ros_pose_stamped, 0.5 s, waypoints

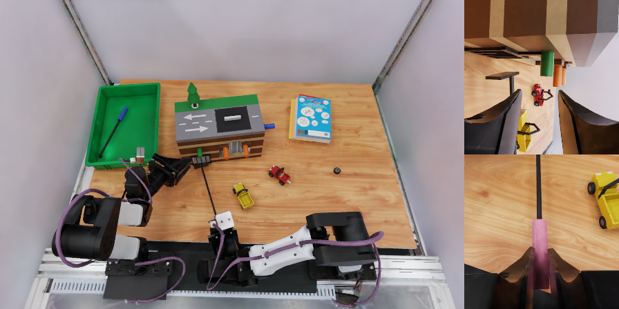R 103 66 64, 89 30 -33, 32 -95 0, 16. L 299 181 109, 85 -48 -20, 8 -26 96, 36. Camera -164 19 960, 51 1 -86, 2 -100 0
right_pose: {position: {x: 0.1027, y: 0.0655, z: 0.0645}, orientation: {x: -0.806, y: -0.130, z: -0.569, w: 0.093}}
right_gripper: {position: 0.0157}
left_pose: {position: {x: 0.2995, y: 0.1813, z: 0.1093}, orientation: {x: 0.702, y: 0.327, z: 0.368, w: 0.515}}
left_gripper: {position: 0.0356}

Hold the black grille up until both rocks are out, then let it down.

right_pose: {position: {x: 0.1009, y: 0.0662, z: 0.0614}, orientation: {x: -0.807, y: -0.133, z: -0.568, w: 0.093}}
right_gripper: {position: 0.0000}
left_pose: {position: {x: 0.2958, y: 0.1755, z: 0.1144}, orientation: {x: 0.699, y: 0.315, z: 0.368, w: 0.526}}
left_gripper: {position: 0.0364}
